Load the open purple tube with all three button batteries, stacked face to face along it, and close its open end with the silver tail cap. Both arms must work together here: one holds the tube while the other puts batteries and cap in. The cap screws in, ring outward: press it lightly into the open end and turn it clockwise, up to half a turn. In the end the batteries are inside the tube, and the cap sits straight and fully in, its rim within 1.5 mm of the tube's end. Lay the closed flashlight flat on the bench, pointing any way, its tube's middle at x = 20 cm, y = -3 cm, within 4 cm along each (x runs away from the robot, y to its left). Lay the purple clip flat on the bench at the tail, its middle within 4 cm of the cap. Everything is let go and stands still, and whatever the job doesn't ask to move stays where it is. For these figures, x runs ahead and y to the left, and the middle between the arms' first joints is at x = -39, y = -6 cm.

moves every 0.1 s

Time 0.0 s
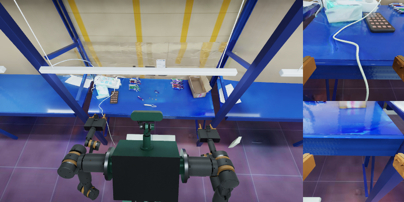C558 R602797381503537593600499497072e602798240 L391793403505535593600498496072e383810271

R500500500500500500460 L500500500500500500460
R499500500500500500460 L503503500499500499460
R499501500500500500460 L503502500500500500465
R499500500500500500470 L502501500500501500477
R499500499500500501481 L501502500499501499488
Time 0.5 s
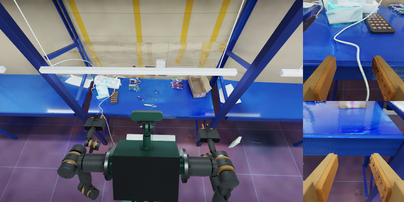C558 R602797381504537593600499496027e601798240 L391793403505535594600498496032e383810271

R499500499500500501492 L501501500500500500495
hold
hold
hold
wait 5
L501500501e497500501
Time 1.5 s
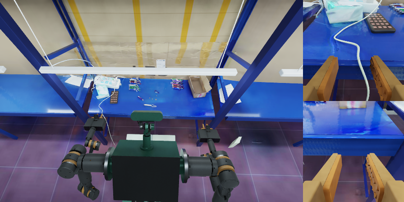C558 R602797381503536593600500496022e601798240 L391793403505535594600498496029e382810271

L502500501500503502500e491499500
L504500501501506505500e484498499
L505500502502508508500e477496498
L508501502502511510500e469494499
L510501501502513511500e462491500
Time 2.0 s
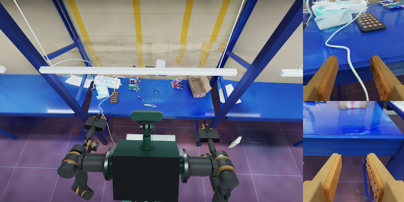C558 R602797381503536593600500496022e601798240 L395793404514533593598511481029e371808271

L511502501503515513500e457488500
L512502500504517515500e452484502
L512503498504518516500e448479504
L513504496504520516500e445474507
L513504495504521517500e443469511
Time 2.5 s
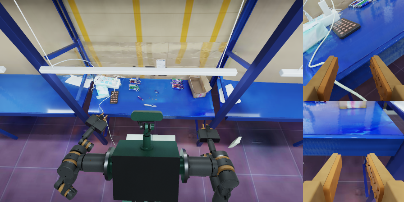C558 R602797381503536593600500496022e601798240 L402793404534532588582536455029e349799273

L511504494505521517500e443464515
L511503492505522516500e444458518
L510503491505522516500e446452523
L510501492506522516500e449447528
L509500492506522515500e454443532
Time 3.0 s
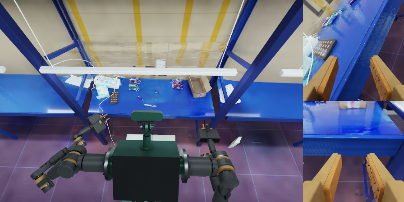C558 R602797381503536593600500496022e601798240 L409794399560536571540563434029e319773286

L508497492507522514500e460439536
L508495494507521514500e467436539
L509493495507520513500e475435544
L511490497508520511500e483434546
L513490499508519510500e491435548
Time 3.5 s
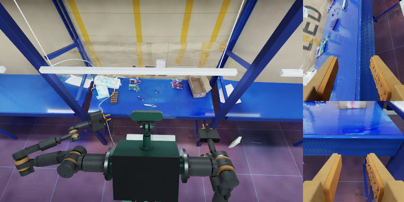C558 R602797381503536593600500496022e601798240 L414790396574541553503577436029e305743305

L515487501508518509500e499436550
L518488502509517509500e507439550
L520488503509516508500e514440551
L525483505510516506500e522437554
L526484506510514506500e527445548
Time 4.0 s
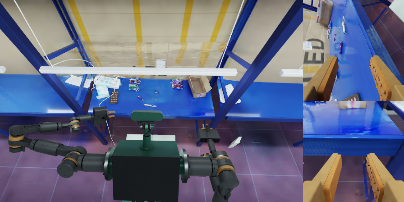C558 R602797381503536593600500496022e601798240 L425781397583542537476586455029e310712331

L527488505509513505500e531454543
L529488504509512504500e534459540
L529491504509511504500e536465536
L529491503508510503500e536470532
L528493502507508503500e535474528
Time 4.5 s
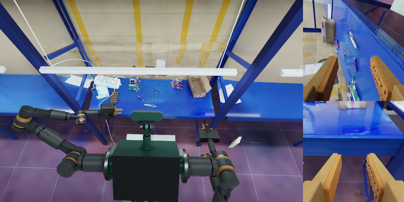C558 R602797381503536593600500496022e601798240 L441774399587542526463590478029e330691351

L526495501507507502500e534479524
L524496500506507501500e531483521
L520497500505506501500e527487517
L516498500504504501500e522490512
L512499499503503501500e516493508
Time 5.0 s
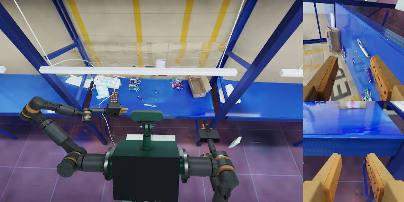C558 R602797381503536593600500496022e601798240 L452771399589540522461592491029e343683359

L507500499e509496505
L502501500e504498502
hold
hold
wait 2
L500501502501501501500e502499501
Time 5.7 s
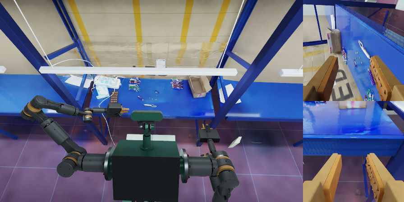C558 R602797381503536593600500496022e601798240 L453771399589540521460591493029e347682361

L498505508504502503500e507498504
L495510517508504506500e514497508
L493515525512506508500e521496512
L491519530516509511500e528496515
L490521533518512514500e534496517
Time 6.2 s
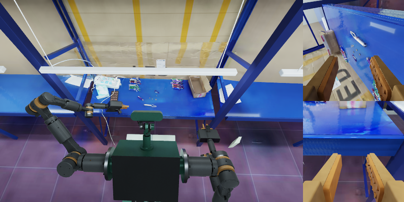C558 R602797381503536593600500496022e601798240 L450777410586546521451586513029e354681365

L491521536520515515500e540497518
L492522538522519517500e546499519
L494521537523522519500e550501519
L497518535523526521500e554503517
L501516532522529522500e557506515
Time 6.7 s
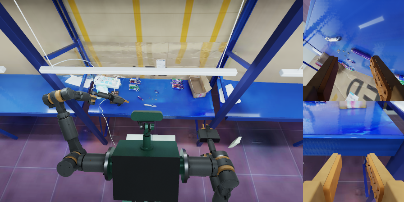C558 R602797381503536593600500496022e601798240 L447788431574567513446546570029e382681374

L505514529521532522500e559510512
L509512526520534523500e559513509
L513509523519535523500e559515505
L517506519517535523500e558517502
L520504515515535523500e555518498
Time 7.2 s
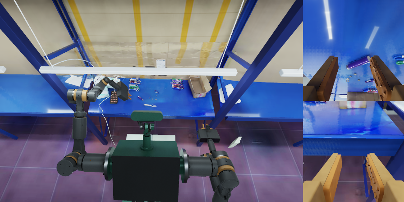C558 R602797381503536593600500496022e601798240 L453793444545589502495500600029e412688376

L524501512513534522500e552520495
L526499509512531521500e548520493
L527497507511528520500e543518491
L526495504509525518500e537518490
L525495502507522515500e531516491
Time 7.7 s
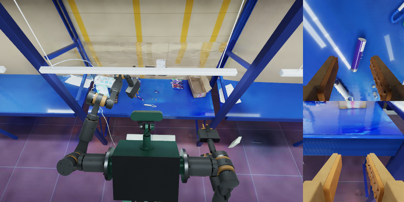C558 R602797381503536593600500496022e601798240 L466791447513599506549488586029e434697372

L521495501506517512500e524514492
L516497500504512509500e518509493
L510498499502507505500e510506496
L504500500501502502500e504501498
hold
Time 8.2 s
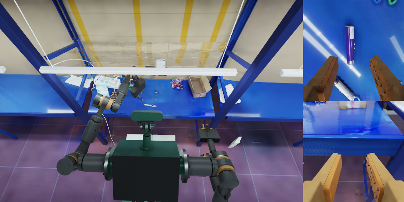C558 R602797381503536593600500496022e601798240 L471790447504599511563489577029e441701369

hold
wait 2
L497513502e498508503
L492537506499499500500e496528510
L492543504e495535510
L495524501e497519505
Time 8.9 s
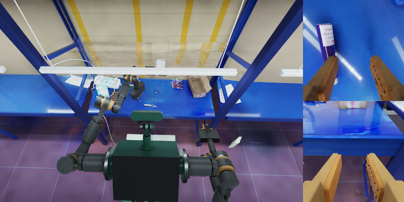C558 R602797381503536593600500496022e601798240 L469801449503599510562490578029e440710372

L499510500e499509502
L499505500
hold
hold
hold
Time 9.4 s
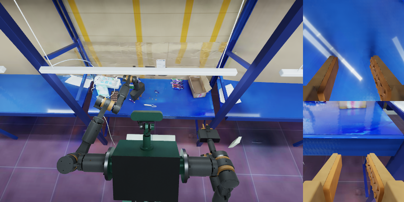C558 R602797381503536593600500496022e601798240 L469803449503600509562491578029e440710372

hold
L490490495497499499500
L480479490495499498500
L481481493496499498500
L487489496497499498500
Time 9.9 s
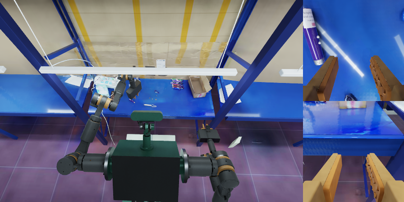C558 R602797381503536593600500496022e601798240 L463796446505600504561494579029e437702372

L489494496497499498500
L489495496497498498500
L491495496498499498500
L492495496498499499500
L494496497
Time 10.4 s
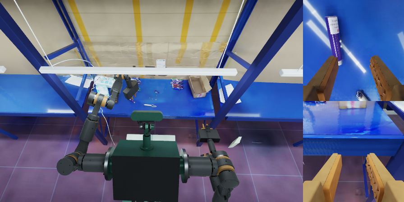C558 R602797381503536593600500496022e601798240 L458795444507600499560497580029e433699373

L494497498498500499500
L494497498
L494497499499499499500
L495497497498499499500
L495497498
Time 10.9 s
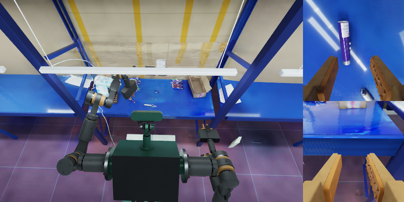C558 R602797381503536593600500496022e601798240 L455793442509600496559498581029e431698374

L496498499
L497498498499500499500
L497498498
L497498499499499499500
L497498499
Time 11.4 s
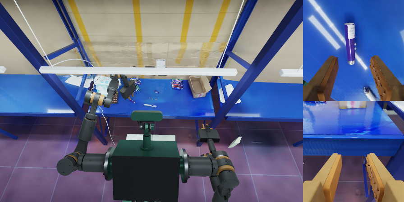C558 R602797381503536593600500496022e601798240 L453793442510599494558499581029e430696374

L497499499
L497499499
L497498499499500500500
L498498499
L498499499499500499500
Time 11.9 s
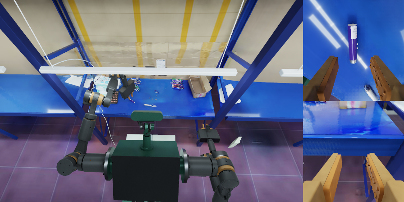C558 R602797381503536593600500496022e601798240 L452791441511599493558499581029e429695374

L497499499
L497499499
L498499499499499500500
L498499499
hold
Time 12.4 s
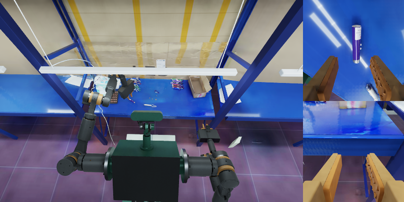C558 R602797381503536593600500496022e601798240 L451791441511599492557500582029e428695374

hold
hold
hold
L501512502e499510504
L502534505e500527508
L502540504499499499500e502531508
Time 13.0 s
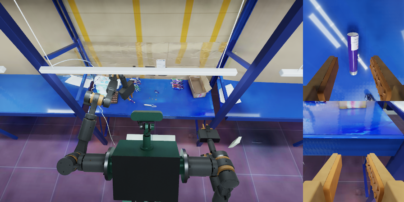C558 R602797381503536593600500496022e601798240 L451799442512599492557500582029e428700376

L501523500e501517504
L500507498
hold
hold
hold
hold
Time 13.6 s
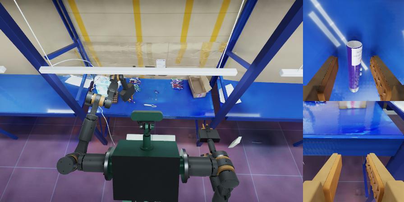C558 R602797381503536593600500496022e601798240 L451803442512599491556501583029e428704377

L500501500500500501492
L501503500500500500492
L501504500
L500502500
L500502500
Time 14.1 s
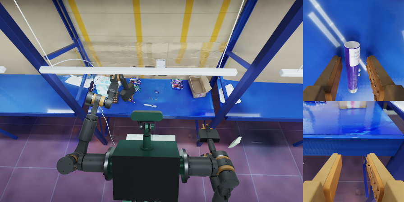C558 R602797381503536593600500496022e601798240 L451803442512599491557500582022e428704377

L500503500
L500504500
L500502500
L500502499
L500500500
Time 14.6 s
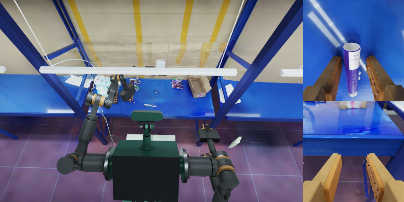C558 R602797381503536593600500496022e601798240 L451804442512599491557500582022e428705377

L500500500
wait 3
L500501500
L500501500500500500493
L500501500500500500493
L500496500500500500489
L500491500500500500490
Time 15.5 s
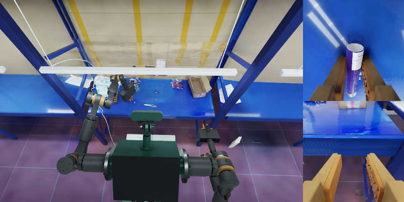C558 R602797381503536593600500496022e601798240 L452804442512599492557500582013e428705377

L504477499500500500492
L508465497500500500495
L512456497501500500495
L513452497
L508471499
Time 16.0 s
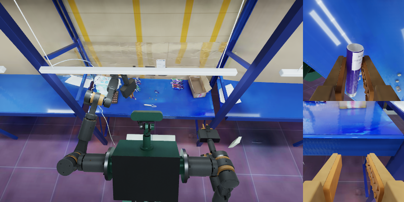C558 R602797381503536593600500496022e601798240 L455787440512599491556501583012e430695373

L502492501
hold
hold
hold
Le499501501
L501501498499497499490e498501501
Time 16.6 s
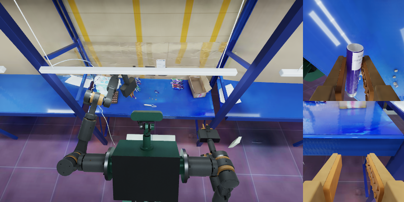C558 R602797381503536593600500496022e601798240 L456784440512599491556500583012e430694373

L503503497497494497490e498501501
L505504496496491496490e497502502
L505506495496488496490e496501502
L506506493494486495490e495500502
L508506492493484494490e493502503
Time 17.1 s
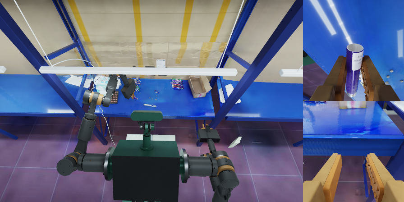C558 R602797381503536593600500496022e601798240 L459786437522597487537504593012e428694374

L509506492492482494490e492501503
L510506490490480494490e492503504
L511506490488478493490e491503504
L512506490487476493490e490504505
L512505491485475493490e490503505
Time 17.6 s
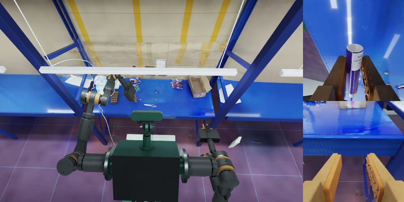C558 R602797381503536593600500496022e601798240 L465789432538590480502521598012e424695376

L513503491483474492490e489504505
L512503491482473492490e489503504
L512501492481473493490e489503504
L512500494479472493490e488504504
L511499495477472493490e487505505
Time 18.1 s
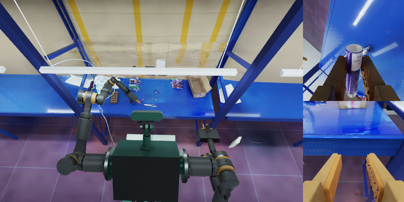C558 R602797381503536593600500496022e601798240 L472790428561576476460555574012e419697378

L510498495475473493490e487505505
L509497497474473493490e487505504
L508497498473473493490e487505504
L507496500472474493490e487505504
L505496501472475493490e487505504
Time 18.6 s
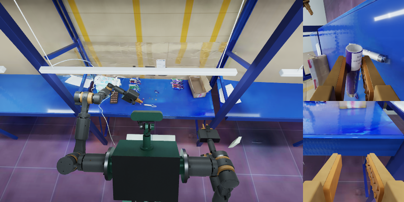C558 R602797381503536593600500496022e601798240 L478787427582554480446584504012e411700381

L503496502472476492490e487505503
L502496503471477492490e487506503
L500496504470479492490e487506503
L499496505471480492490e487506503
L498498505472481492490e488504502
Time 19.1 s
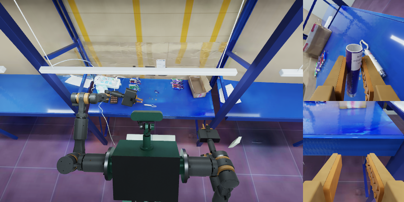C558 R602797381503536593600500496022e601798240 L478785429593535492468573439012e405703383

L497497505472482492490e489504502
L496498505473484492490e489504502
L495498506475486492490e489505502
L494500505476487492490e490505501
L494500505478488493490e491504501
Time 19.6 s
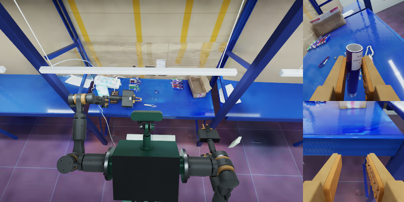C558 R602797381503536593600500496022e601798240 L476784432597522506498535407012e400705384

L495500505480489493490e491503501
L495500504482490493490e492503501
L495501503484492494490e494503501
L496500503487494495490e495502500
L497500502490495496490e496502500
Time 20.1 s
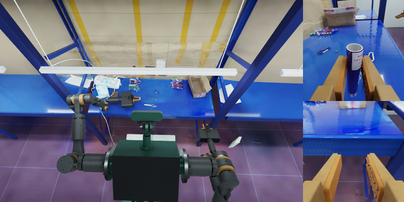C558 R602797381503536593600500496022e601798240 L474784434598516515514507401012e397707384

L497501501493496497490e497501500
L498501501496498499490e498501500
Le499500500
hold
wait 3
Re504500501
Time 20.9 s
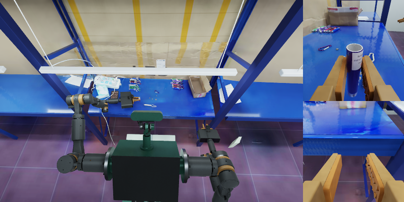C558 R602797381504536593600500496022e602798240 L473784435597515518518500402012e396707384

R500501500500498500500e510498500
R500502500500496499500e516496499
R501502499500495499500e524494499
R501503498499493499500e533490498
R501503498499492499500e539487499
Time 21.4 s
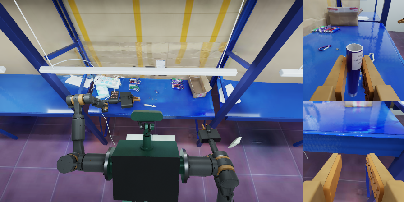C558 R602798380495537593600499505022e613794239 L473784435597515518518500402012e396707384

R501502497499491500500e545483499
R502503496498489500500e550477500
R503503495497488499500e554472503
R504501494497489500500e556466505
R503499494496488500500e557460508
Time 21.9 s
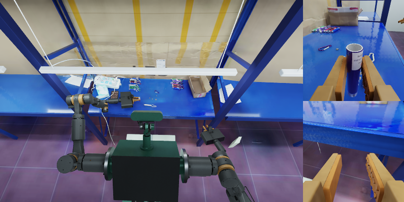C558 R602799378479539589597501523022e636783239 L473784435597515518518500402012e396707384

R503499493495488500500e557455513
R504496494494488501500e555448517
R504495494493488501500e553443522
R503491495493489501500e549437527
R501491496492490502500e544433532
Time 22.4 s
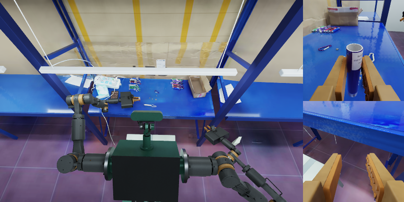C558 R603795375457548577589509544022e665752249 L473784435597515518518500402012e396707384

R500488498492490502500e537431537
R498486499491491501500e530429541
R495484502491492501500e522428546
R492484504491493502500e514428550
R490484506491494502500e505430552
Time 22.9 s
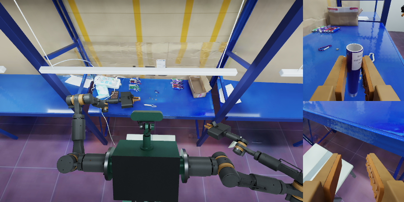C558 R600787376445556562582522554022e678716271 L473784435597515518518500402012e396707384

R487485507491494501500e497433554
R482487507491495501500e490438555
R480486509491496501500e482439555
R478487510492497501500e475442555
R475488510493497501500e471452550
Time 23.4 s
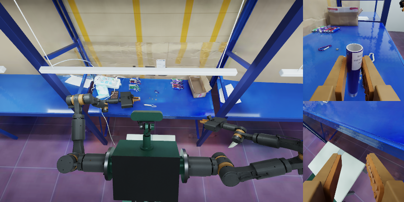C558 R590779381438562549577533555022e672685299 L473784435597515518518500402012e396707384

R475492510493498500500e470460546
R473493510494499500500e466464544
R473495508495499500500e464468541
R474497506496499500500e465474536
R476499506496499500500e466478532
